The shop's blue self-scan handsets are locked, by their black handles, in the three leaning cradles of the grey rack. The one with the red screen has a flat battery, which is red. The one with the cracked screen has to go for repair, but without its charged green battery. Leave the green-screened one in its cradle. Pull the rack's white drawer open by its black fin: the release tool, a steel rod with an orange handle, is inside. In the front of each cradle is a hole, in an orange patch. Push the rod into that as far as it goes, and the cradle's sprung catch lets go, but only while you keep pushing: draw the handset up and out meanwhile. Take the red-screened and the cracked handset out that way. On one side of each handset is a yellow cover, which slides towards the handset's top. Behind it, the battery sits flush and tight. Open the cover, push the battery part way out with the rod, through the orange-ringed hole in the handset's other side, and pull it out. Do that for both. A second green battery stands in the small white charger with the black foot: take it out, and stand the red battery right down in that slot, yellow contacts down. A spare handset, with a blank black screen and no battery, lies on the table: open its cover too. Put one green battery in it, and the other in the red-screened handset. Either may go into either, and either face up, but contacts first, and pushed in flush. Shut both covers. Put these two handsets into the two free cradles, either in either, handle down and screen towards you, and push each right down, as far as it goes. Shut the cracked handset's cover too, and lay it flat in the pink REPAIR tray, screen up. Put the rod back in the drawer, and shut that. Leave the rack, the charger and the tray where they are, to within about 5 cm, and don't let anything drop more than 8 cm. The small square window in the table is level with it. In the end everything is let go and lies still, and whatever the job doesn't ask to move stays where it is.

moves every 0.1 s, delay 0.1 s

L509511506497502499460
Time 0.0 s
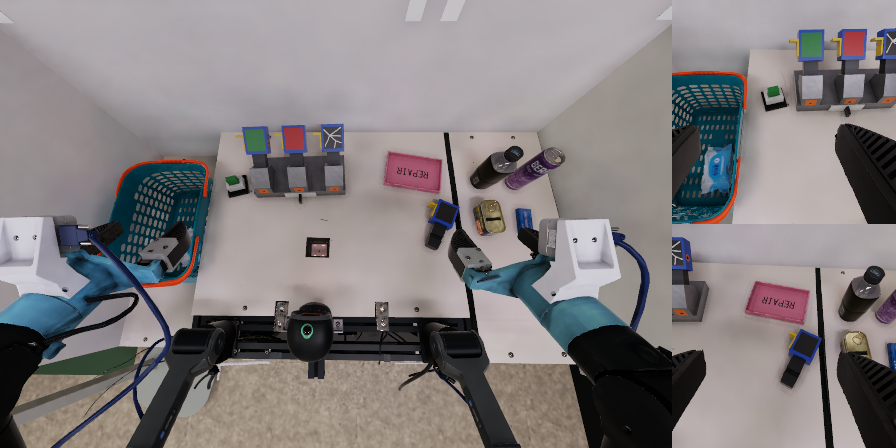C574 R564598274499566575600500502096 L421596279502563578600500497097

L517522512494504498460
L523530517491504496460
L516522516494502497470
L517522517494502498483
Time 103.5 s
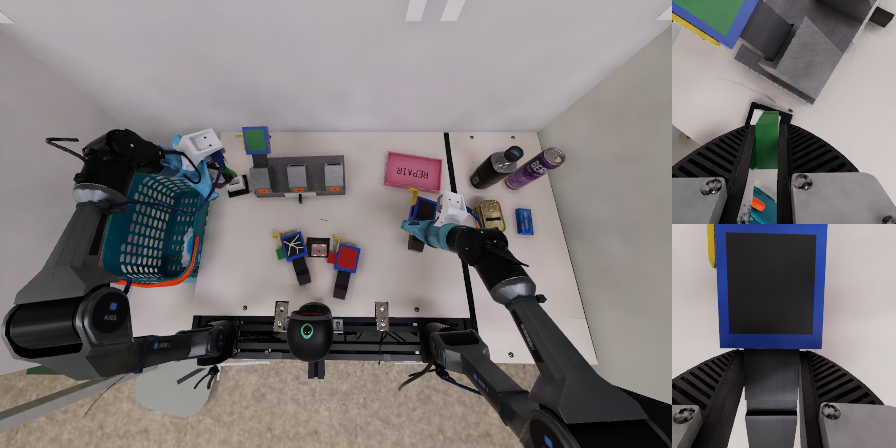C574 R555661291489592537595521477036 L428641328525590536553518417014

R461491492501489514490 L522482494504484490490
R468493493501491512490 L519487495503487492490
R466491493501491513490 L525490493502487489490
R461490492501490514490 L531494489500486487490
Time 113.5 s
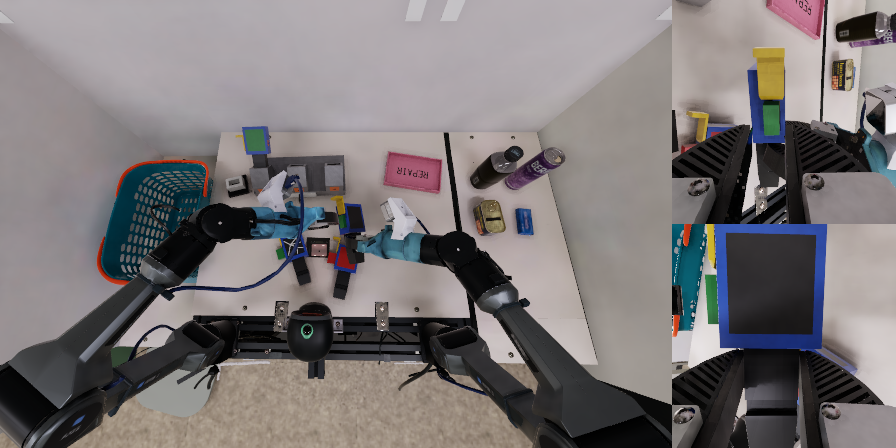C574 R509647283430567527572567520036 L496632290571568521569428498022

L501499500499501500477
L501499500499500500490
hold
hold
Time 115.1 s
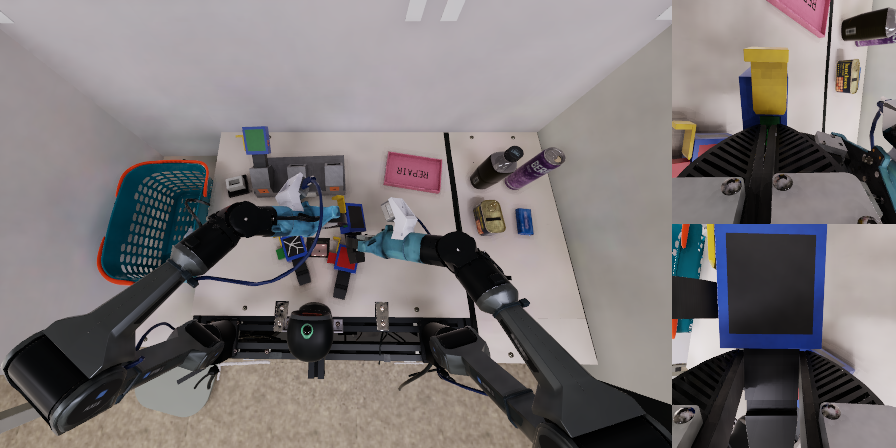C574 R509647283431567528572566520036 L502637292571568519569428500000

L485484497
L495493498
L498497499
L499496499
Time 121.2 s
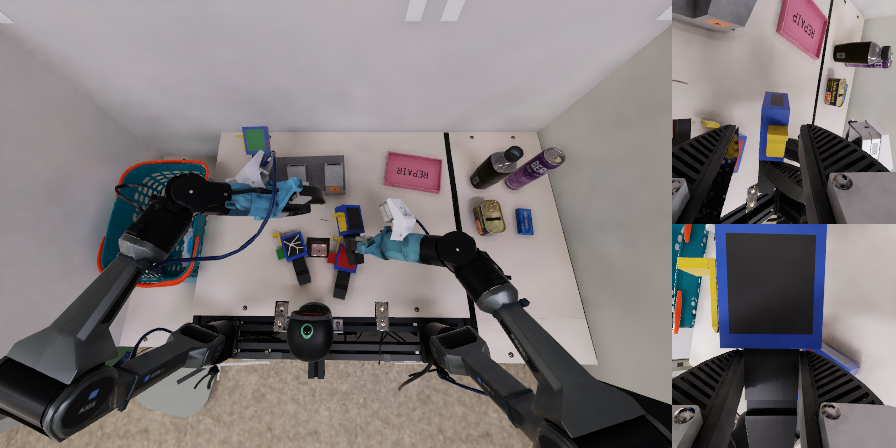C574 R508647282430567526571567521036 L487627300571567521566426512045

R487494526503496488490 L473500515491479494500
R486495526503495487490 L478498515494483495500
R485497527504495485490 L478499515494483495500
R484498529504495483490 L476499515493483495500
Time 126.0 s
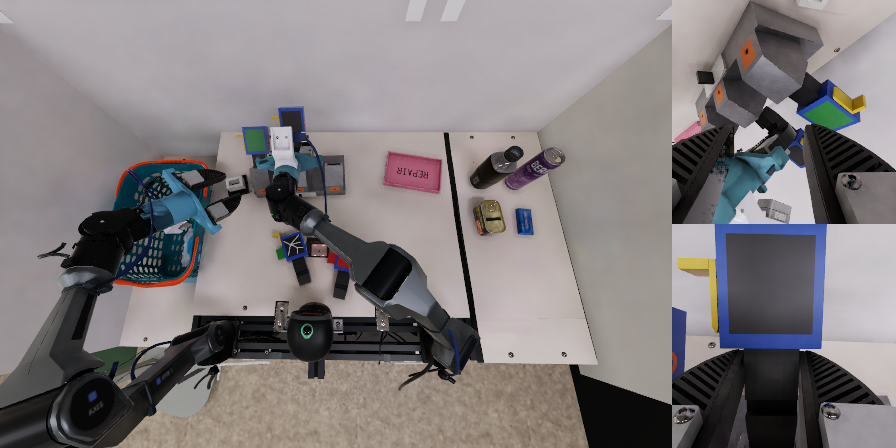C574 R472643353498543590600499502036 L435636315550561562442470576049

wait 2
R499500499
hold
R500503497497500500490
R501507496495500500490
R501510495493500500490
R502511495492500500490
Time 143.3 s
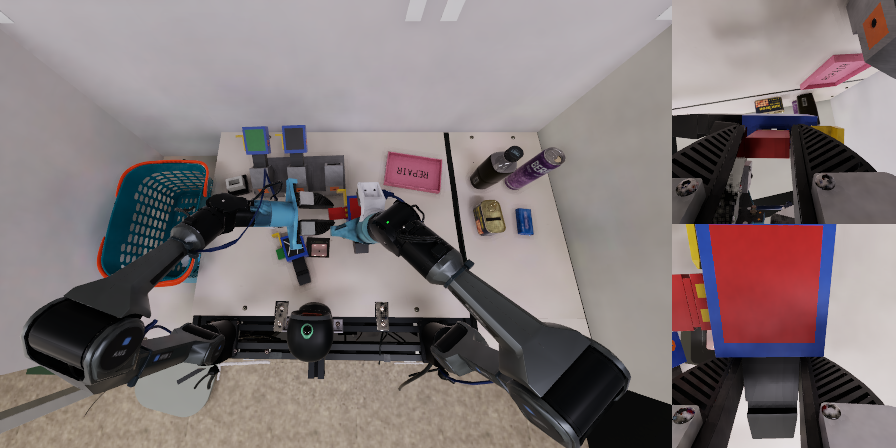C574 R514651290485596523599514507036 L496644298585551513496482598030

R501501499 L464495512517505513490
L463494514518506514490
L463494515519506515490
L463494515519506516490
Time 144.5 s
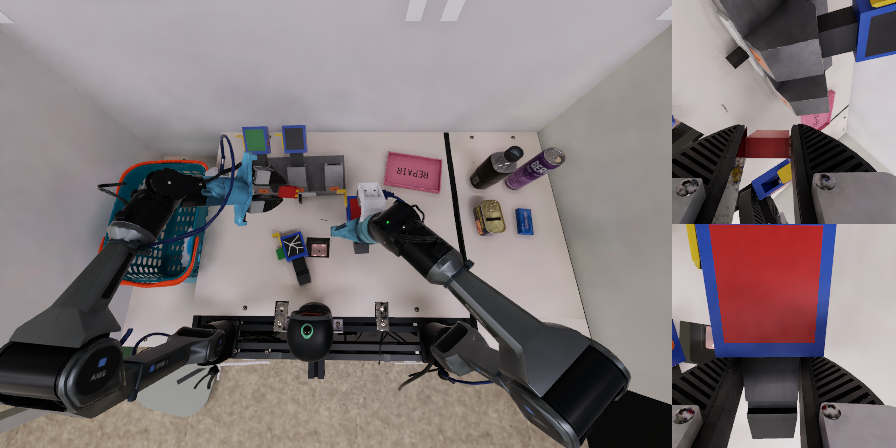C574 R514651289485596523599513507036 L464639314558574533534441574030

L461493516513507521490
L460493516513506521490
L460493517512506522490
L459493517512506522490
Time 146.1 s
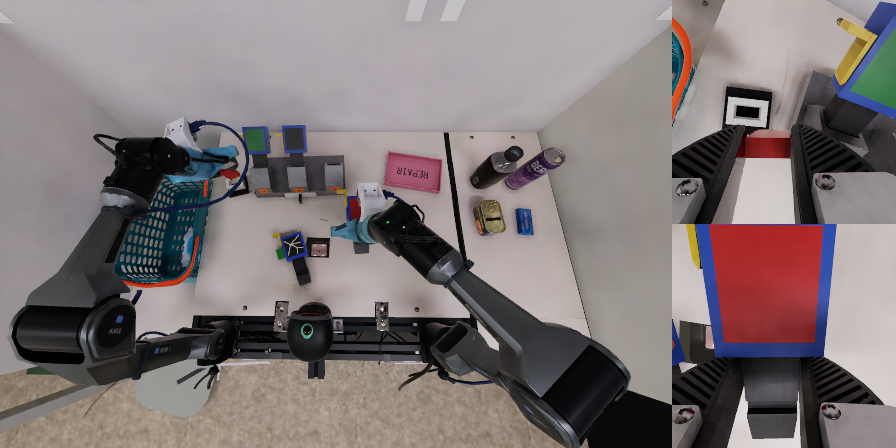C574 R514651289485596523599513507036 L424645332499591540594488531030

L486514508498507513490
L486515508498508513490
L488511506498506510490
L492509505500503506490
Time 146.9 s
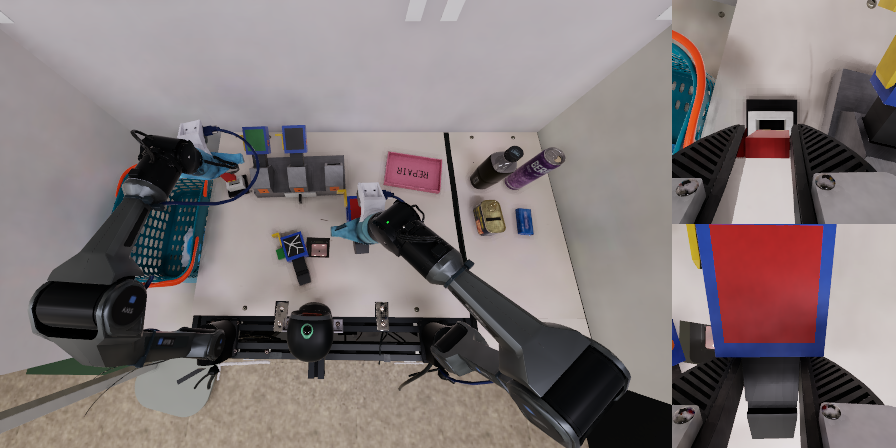C574 R514651289485596523599513507036 L421651335490592538597501523030

L496510501
L496512501
L496511501
L496508501
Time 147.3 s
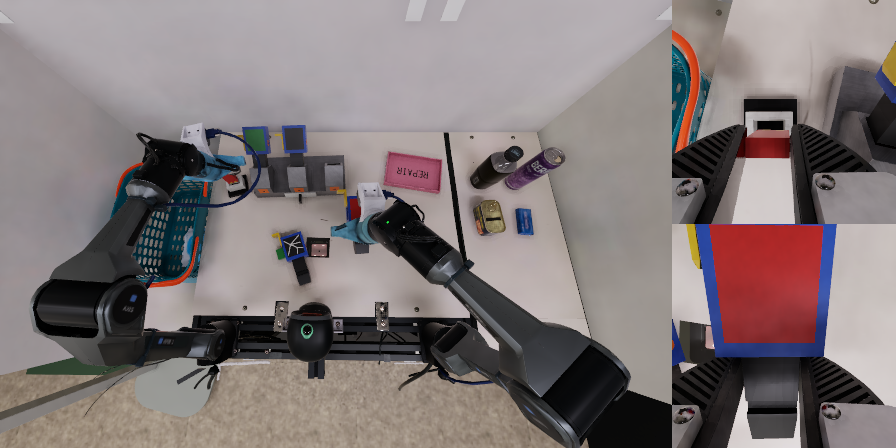C574 R514651289485596523599513507036 L421654335491592538597500523030

L495505502
L495503502
L495503501
L496503501
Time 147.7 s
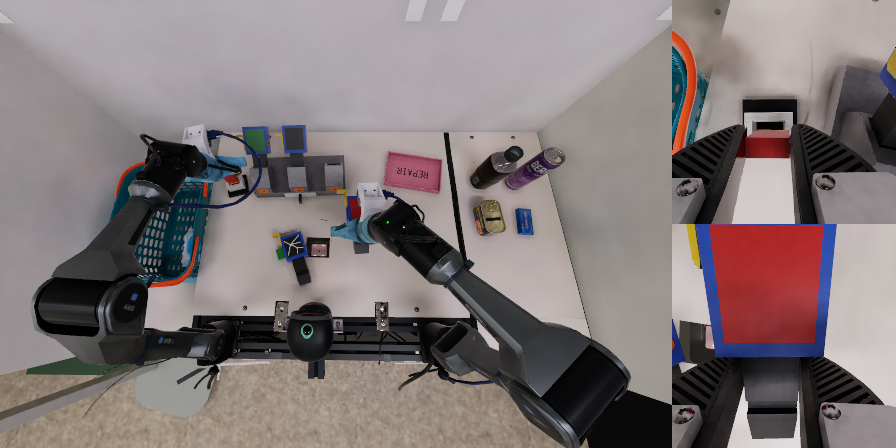C574 R514651289485596523599513507036 L421654335490592538597501523030

L497502500
L498501500
hold
hold
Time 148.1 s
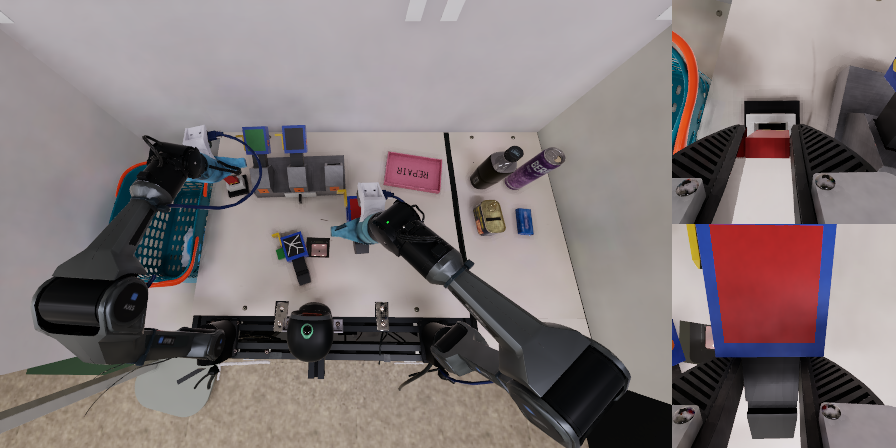C574 R514651289485596523599513507036 L421655335490592539597501523030

hold
L498502502499499501490
L496503504
L497502504
L498502503
L499503503
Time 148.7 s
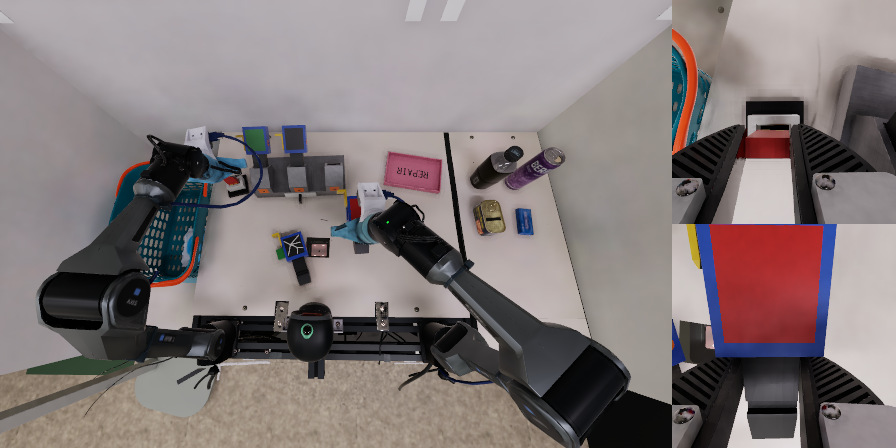C574 R514651289485596523599513507036 L420657335489592537597503523030

L500502503
L500504502
L500506500
L500505500
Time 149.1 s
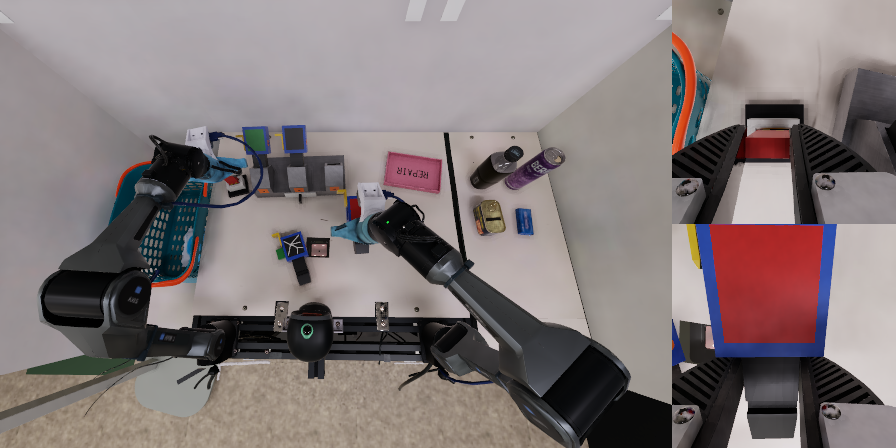C574 R514651289485596523599513507036 L420658336489592538597502523030

L500504500
hold
hold
hold
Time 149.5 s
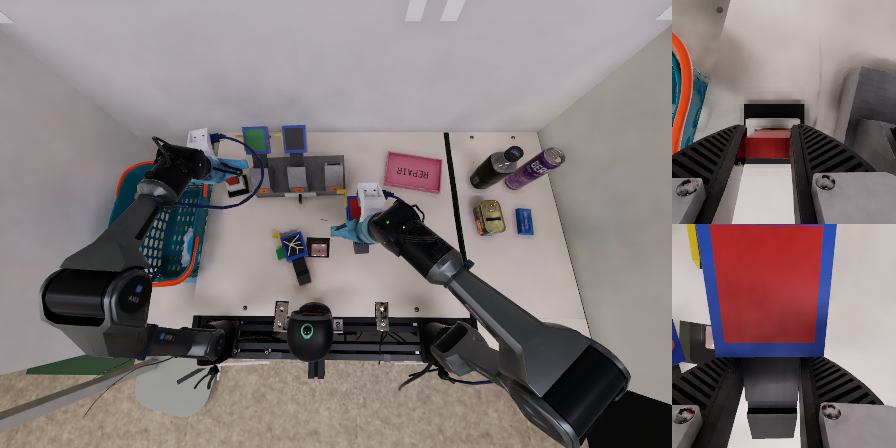C574 R514651289485596523599513507036 L420659336489592538597502523030

hold
R486503497500498499490 L500503500
R471506495500495498490 L500507500
R461507494500494498490 L500509500
R459506496500494497490 L500510499
R460505497501494497490 L500510500
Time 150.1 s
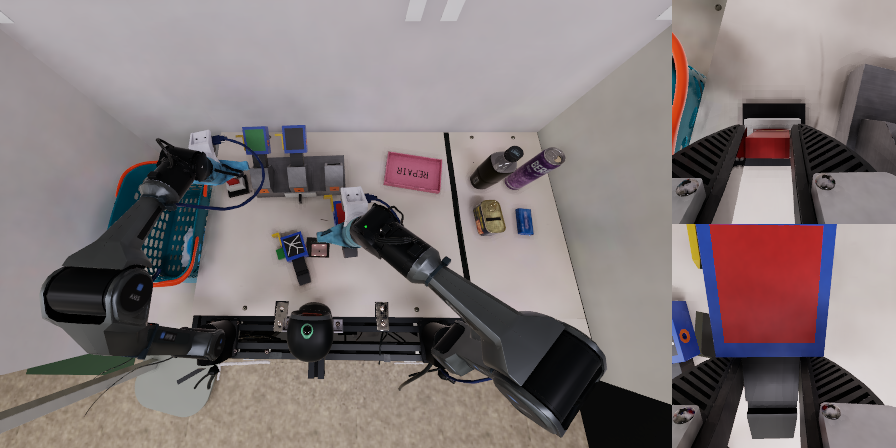C574 R505654287485597520598512513036 L420661336489592538597502523030

R462505498501495497490 L500509500
R462505498501494497490 L500506500
R461505497501494496490 L500504499
R463505497501494496490 L500504499
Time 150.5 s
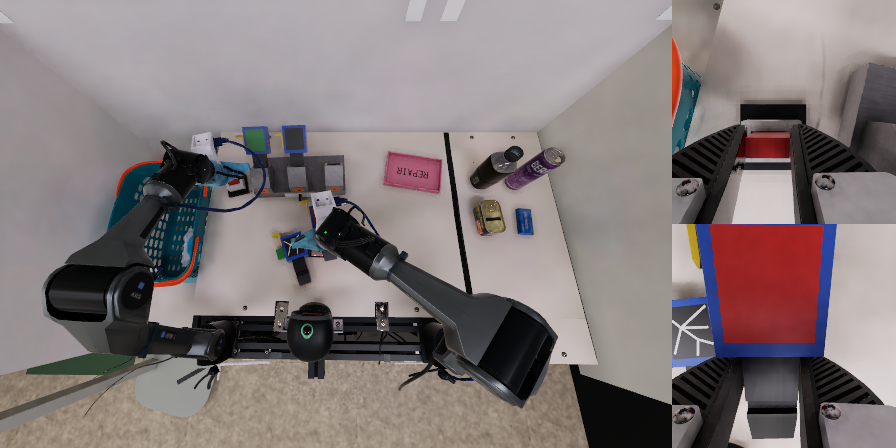C574 R491656286487597519597509521036 L420663336489592538597502523030

R462505497501494496490 L500503499
R462505497501494496490 L500502500
R463504497501495496490 L500501500
R478502499502497498490 L500501500500500500516
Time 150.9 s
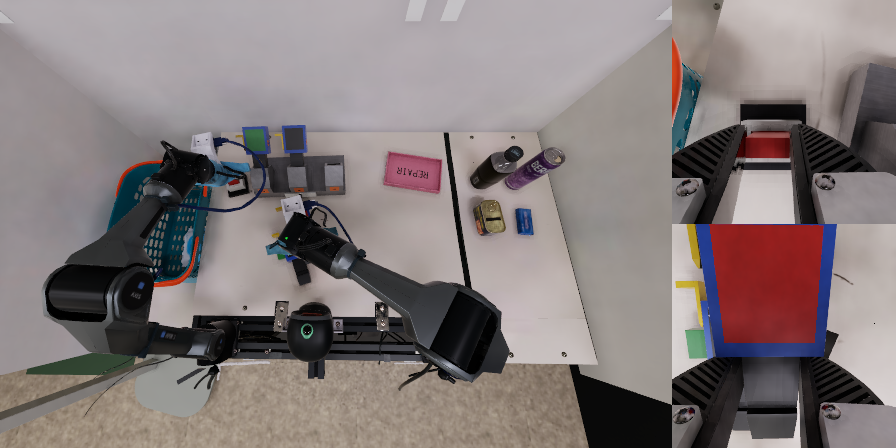C574 R475659284489598517595505530036 L420663336489592538597502524030

R492500501 L500501500500500500516
R500498502 L500501500500500500514
R502497505
R502497505
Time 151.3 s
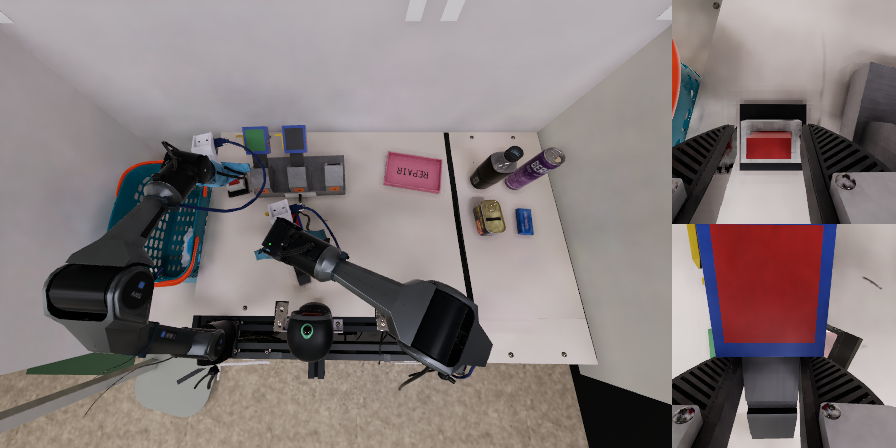C574 R472660283489598517595505532036 L420663336489592538597502523045

R502497504
R501498503
R501498502 L502486493504500501500
R500498501 L504474486508500502500
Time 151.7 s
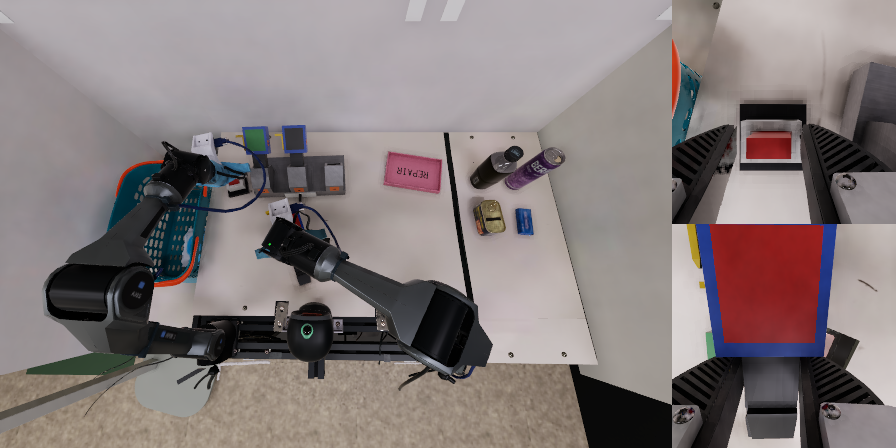C574 R472660284490598518595504531036 L420663335488592538597503524045

L506464482512500503500
L510468475510501502500
L511477467506501500500
L510485462
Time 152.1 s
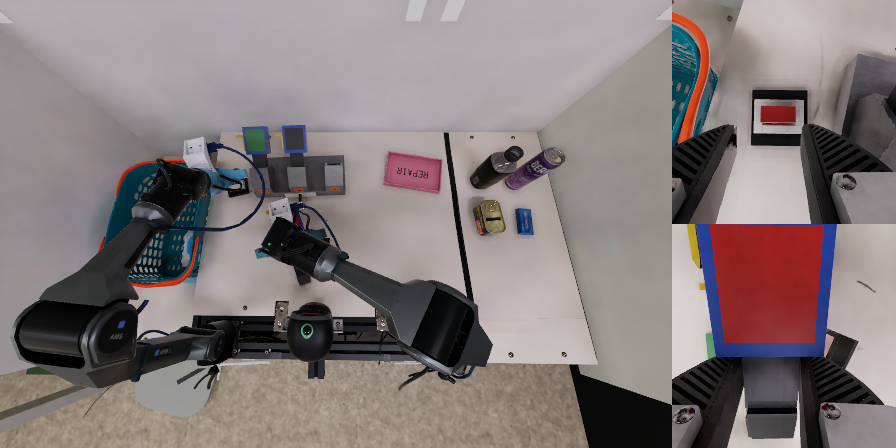C574 R472660284490598518595504531036 L420655328486587546597503525045

L513492461500496494500
L517497461498491489500
L517501467496487484505
L518504472495486482505
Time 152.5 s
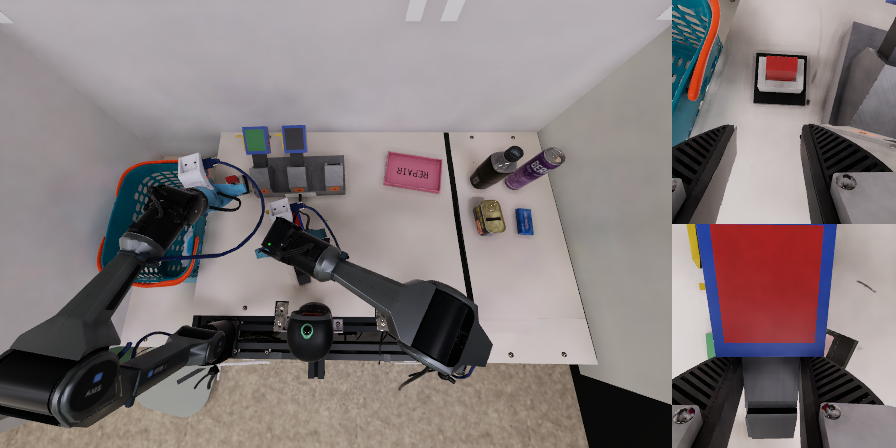C574 R472660284490598518595504531036 L423653316488588546595497530046

L518504476494486481500
L518504477494485481500
L517504478494485481500
L517504478494485481500
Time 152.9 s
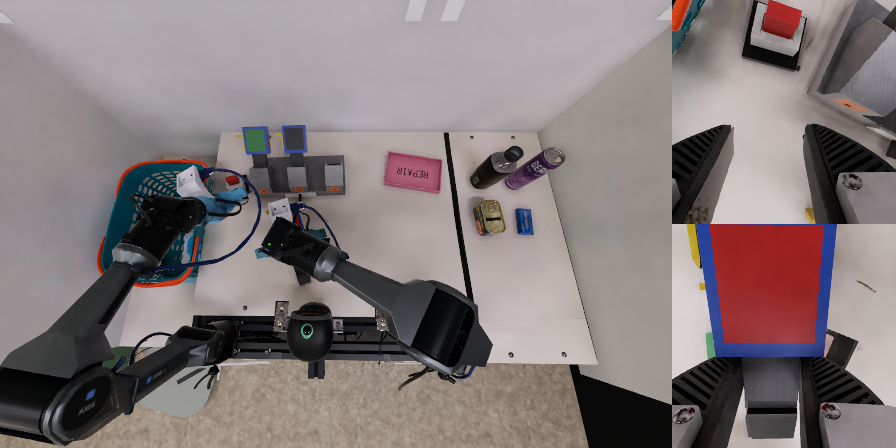C574 R472660284490598518595504531036 L429655308501592538586480547049

L517504478494485481500
L517504479493485482500
L517503479493484482500
L517503480492484482500
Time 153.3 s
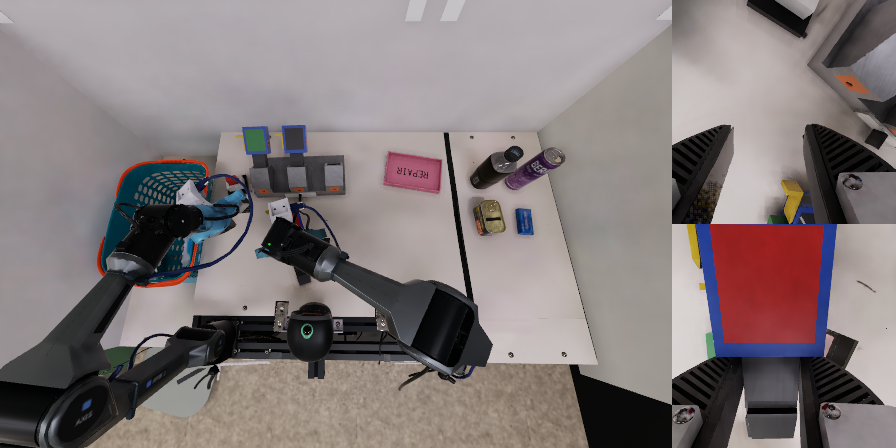C574 R472660284490598518595504531036 L434657302512594533571469563049

L517503479492485482500
L517503479492485482500
L517502479492485482500
L518502480492485482500
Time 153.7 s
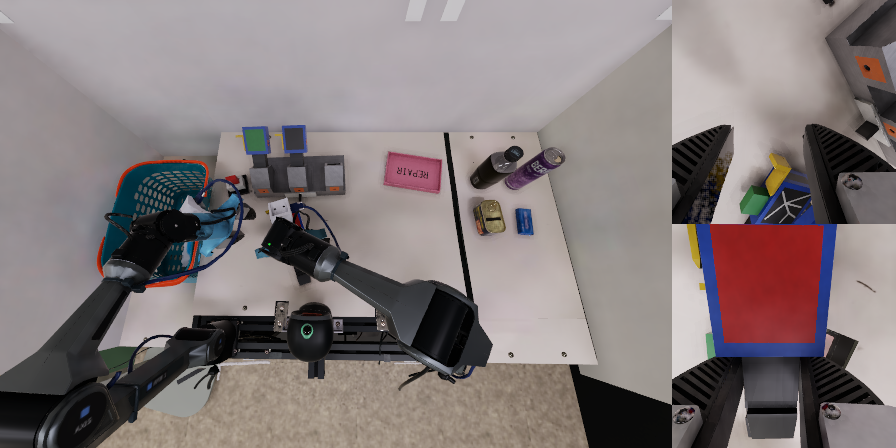C574 R472660284490598518595504531036 L437659296522593528555464576049

L518502481492485483500
L518502481491485483500
L517501481491485483500
L517501481491485483500
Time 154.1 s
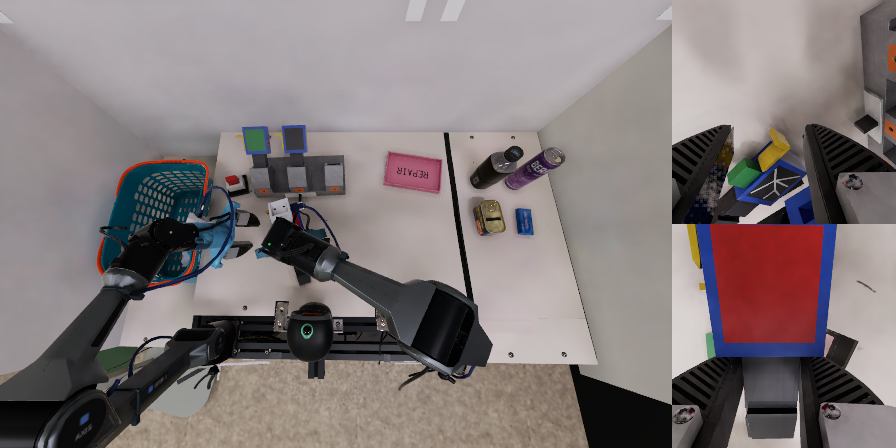C574 R472660284490598518595504531036 L442661290535591524531465588049

L517500482491485483500
L517500482490485483500
L517500483490485483500
L518500482490485483500
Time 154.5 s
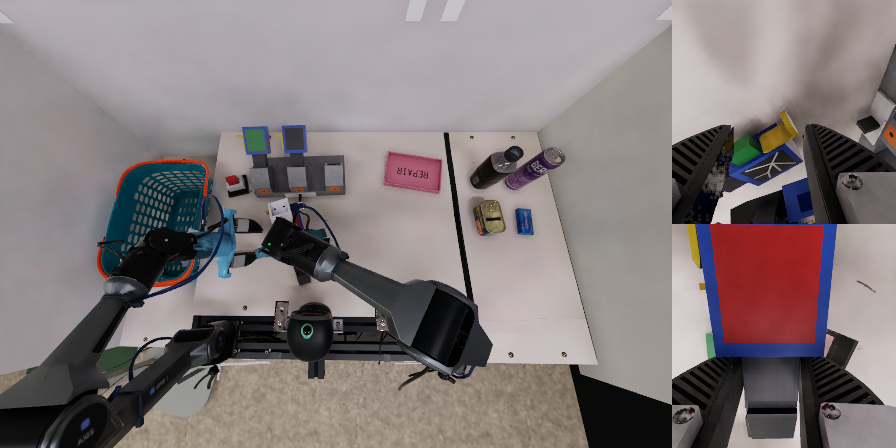C574 R472660284490598518595504531036 L445663285543587522512470595049

L518500483490485483500
L517500484491486484500
L514498489494490487500
L512498491494491489500
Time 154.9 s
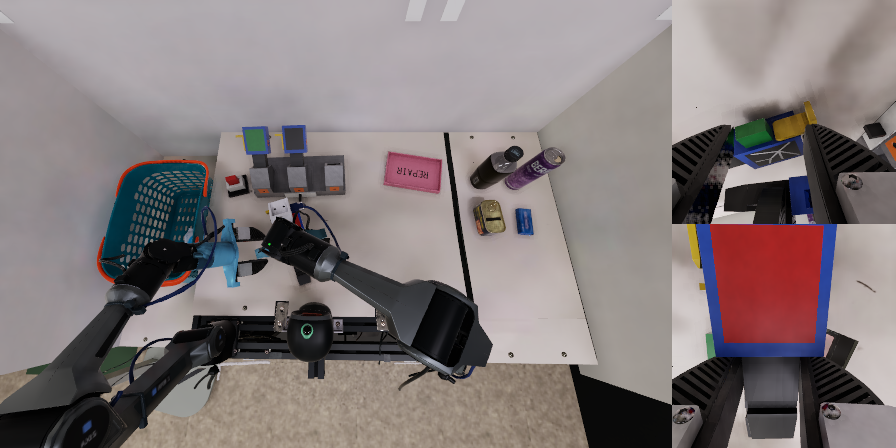C574 R472660284490598518595504531036 L449664280553582521492481598049

L511499492494492490500
L510500492493492489500
L509499494495494491500
L509500494494494491500
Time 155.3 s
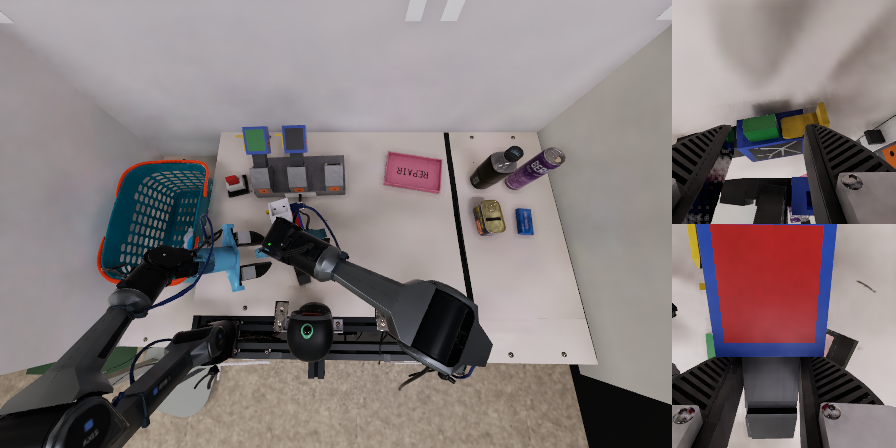C574 R472660284490598518595504531036 L451665277558579521479489597049

L509502494492493491500
L509504493490492490500
L508502495492494491500
L507500496495497494500
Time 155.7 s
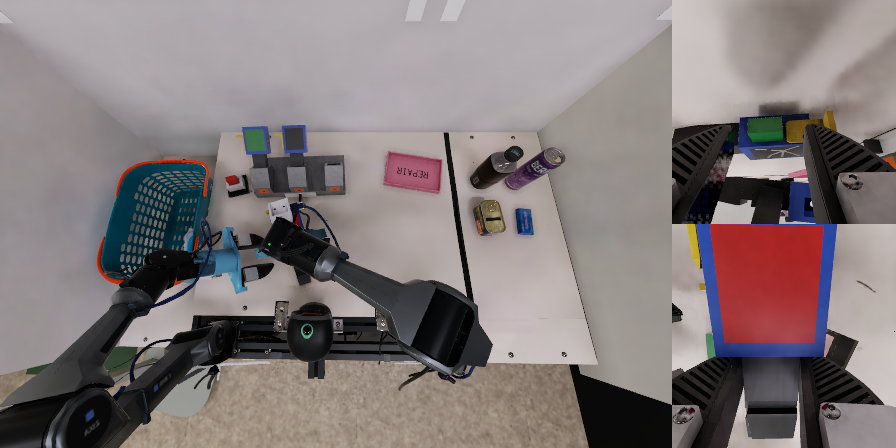C574 R472660284490598518595504531036 L452667276561577520472497596049

L506498497497499495500
L506497497498500496500
L506497497498500496500
L506497497499500497500
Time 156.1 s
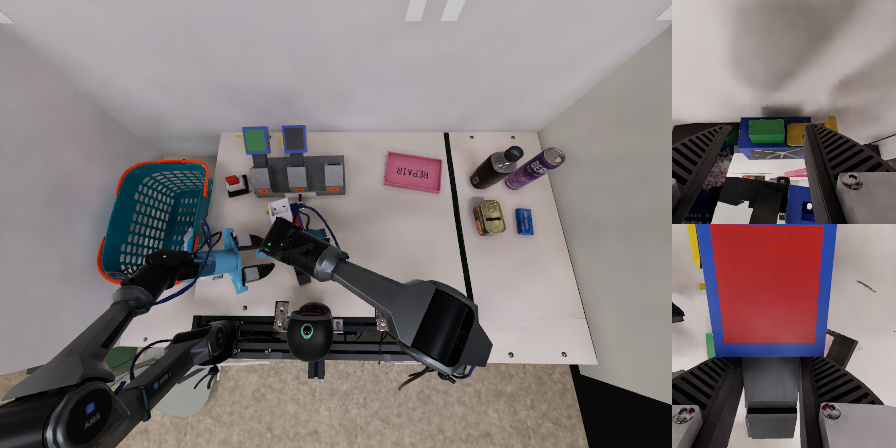C574 R472660284490598518595504531036 L452667276562576520470499596049

L505498498
L503499499
L502499499
hold
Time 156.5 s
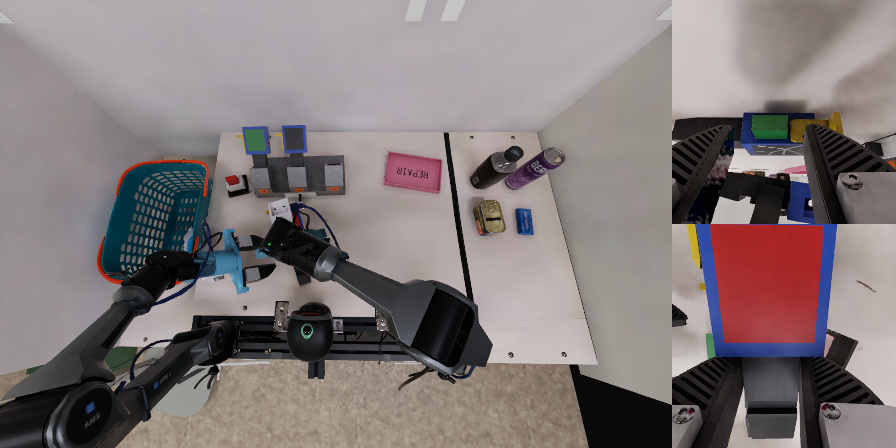C574 R472660284490598518595504531036 L453667276563575519470501595049

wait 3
R501505501498500499490 L506506502
R501509501496500498490 L511512505501502500500
R501513501495500498490 L513517507
R502518500493501497490 L512519510
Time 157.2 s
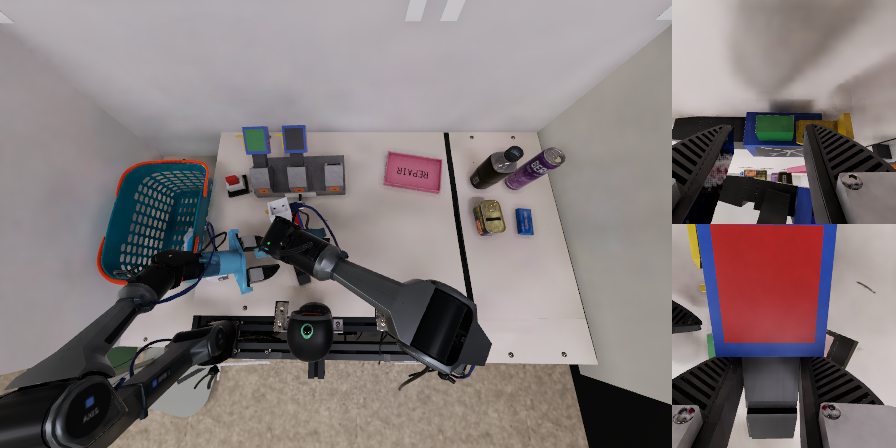C574 R472660284490598518595504531036 L456668276565574518471502596049

R502520499493501497490 L507514507
R501520499493500497490 L502508505
R501519499493500498490 L499504503
R501519499493500498490 L499503501
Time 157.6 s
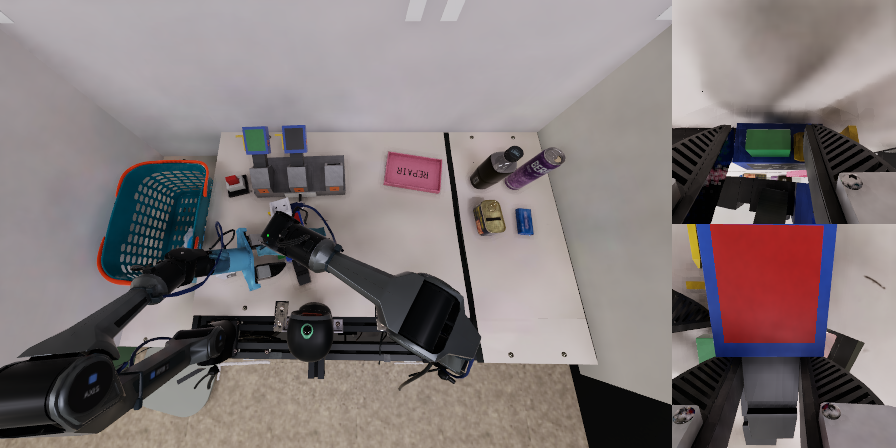C574 R472664284493599512595503530036 L458672277565574519471501596049

R501514499494500498490 L499503501501501502460
R502510499496500499490 L499502501501501502460
R502509499497500499490 L499502501500501501464
R501509499 L499501500500500501470
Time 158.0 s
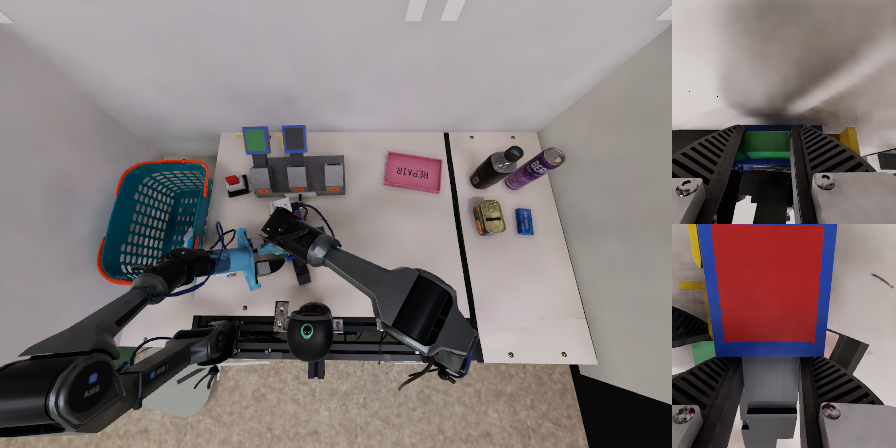C574 R472666284494599509595504530036 L458672278564574519471501596030

R501509499 L499501500500500501470
R501509499 L499501500500500501470
R502509499 L493501498
R501508499 L486501496
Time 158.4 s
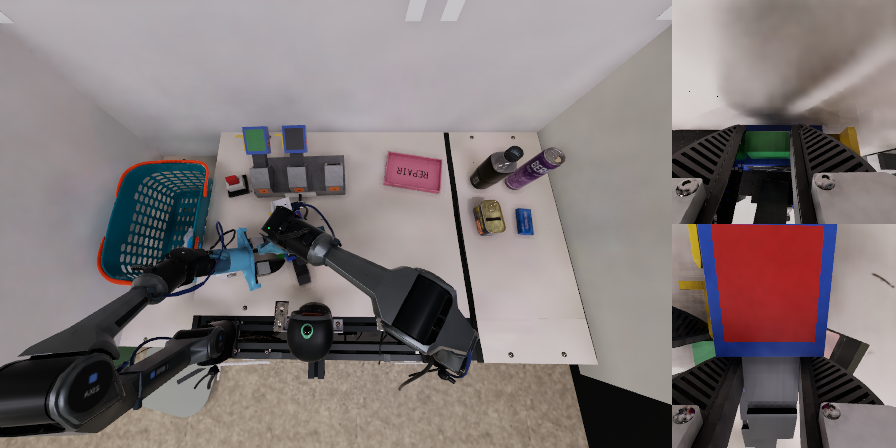C574 R472666284493599508595504530036 L458672278564574519471501596030

R501508499 L487501496
R501507499 L486501495
R501507499 L486501494
R501506499 L485501494
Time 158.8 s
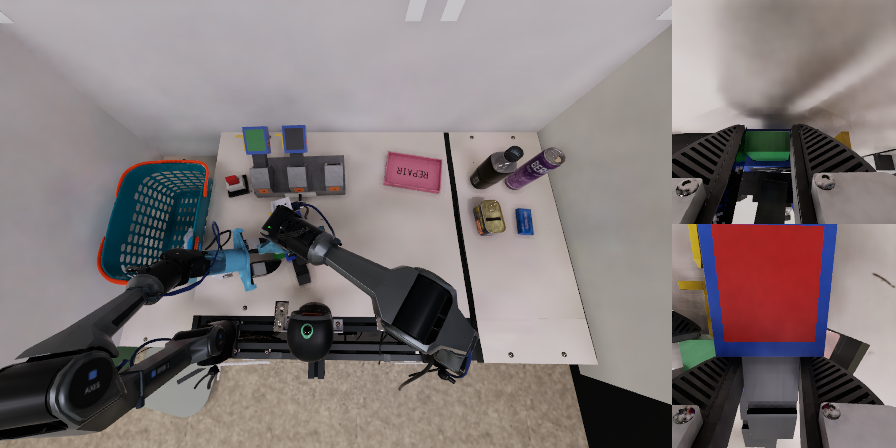C574 R472666284493599507595504530036 L455672277565574518472501596030

R501506499 L489501495
R501506499 L490501495
R501505499 L489501495
R501505499 L488501495
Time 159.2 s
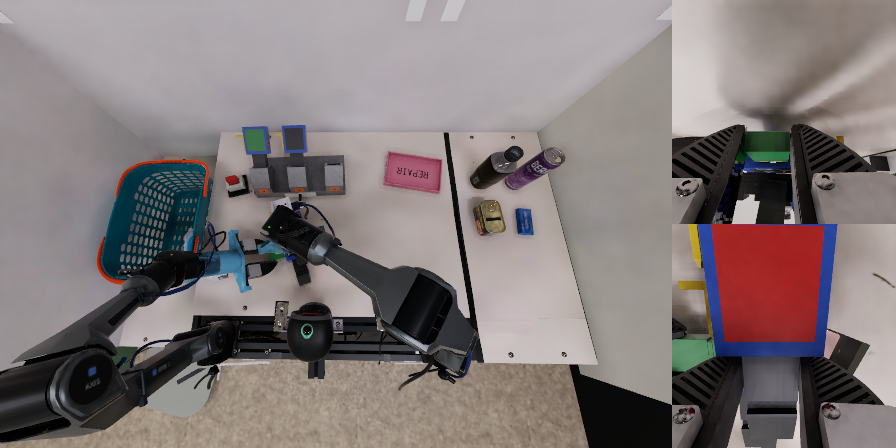C574 R472666284493599507595504530036 L452672276565574518472501596030

R501506499 L489501494
R501505499 L492499495
R501505499 L496497496
R501506499 L500497496
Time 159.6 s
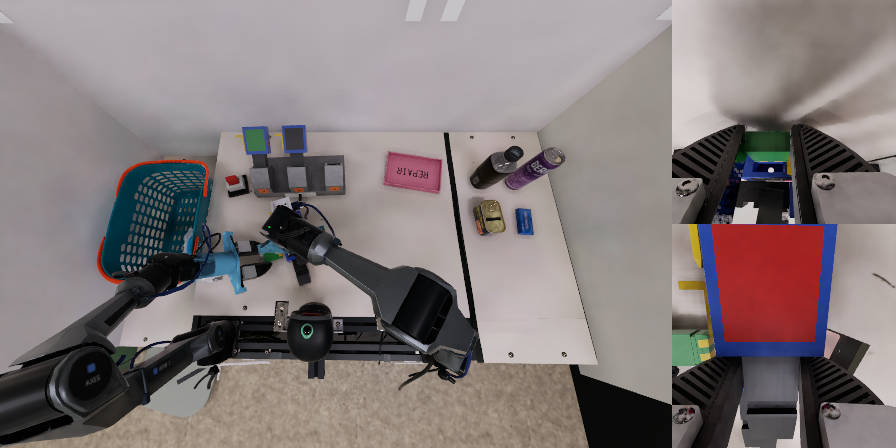C574 R472666284493599507595504530036 L449674275563576519471500596030

R501506499 L501496497
R501505499 L501496497
R501505499 L501496497
R501506499 L501497498
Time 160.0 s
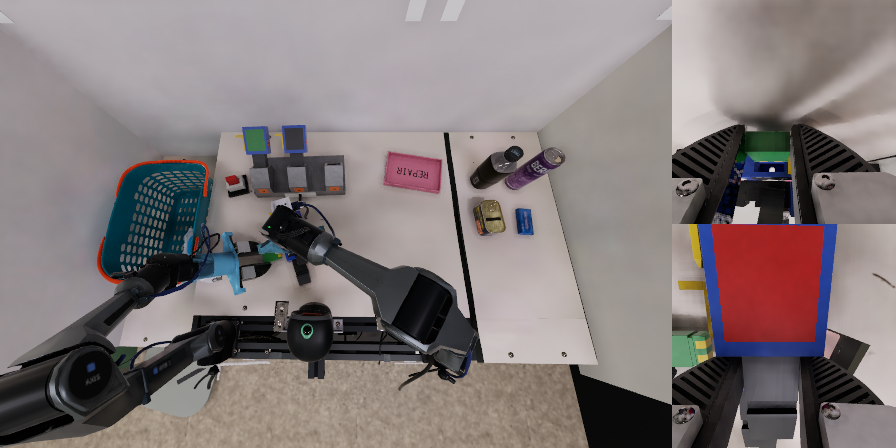C574 R472666284493599507595504530036 L448673275563575518471501596030

R501505499 L501498499
R501505499
R501505499
R501505499
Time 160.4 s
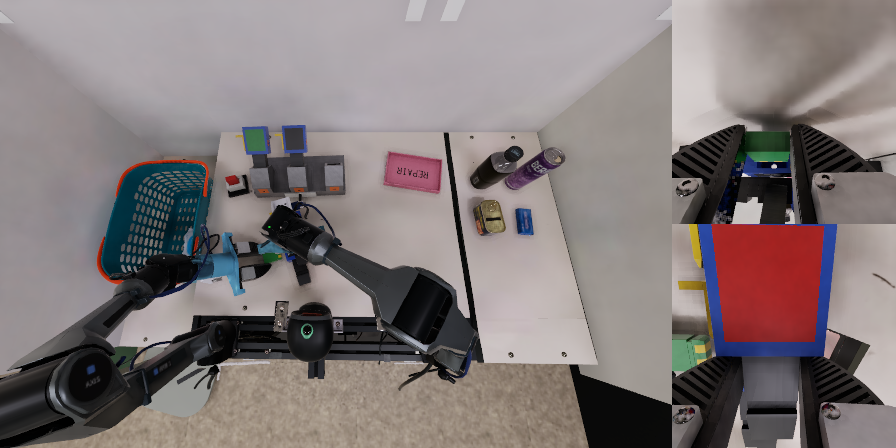C574 R472666284493599507595504530036 L449673275564575518471501596030

R501505499
R501505499
R501505499
R500490499504501501490
R499475500510501503490
R499465500513501505490
R513466505513503505490 L503491503505502503490
R526468511512505506490 L506482506510504505490
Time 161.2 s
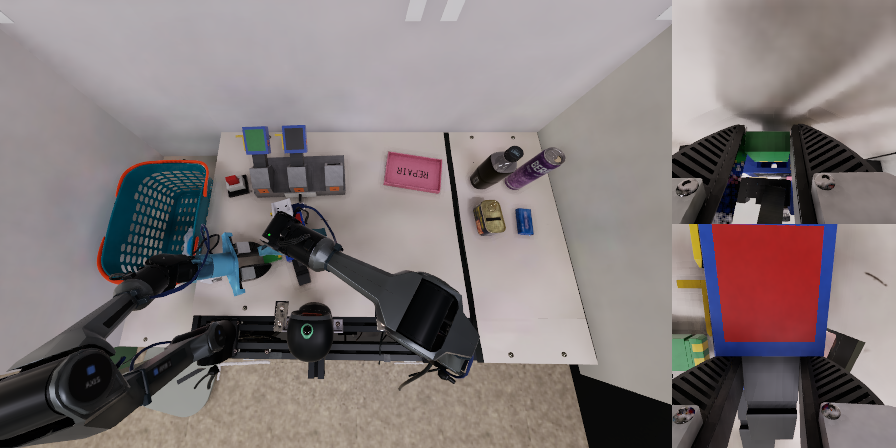C574 R473665284493599513596503529036 L449672275564575519472500596030

R528472513511506506490 L507480507511505506490
R533475517510507506490 L507478508511505507490
R536475518511508506490 L506475512513505508490
R531476516510507506490 L504477513512504507490
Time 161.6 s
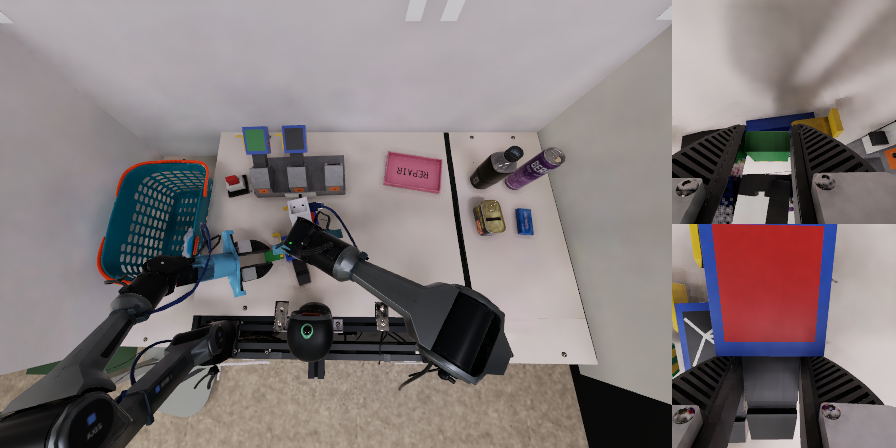C574 R484661286492597521597503524036 L451666275561576524479487597030

R532475516511508507490 L511477519510505506490
R534475517512508508490 L519476524509507506490
R531476516511507508490 L520478525508506506490
R530476516511507508490 L522479528506505505490
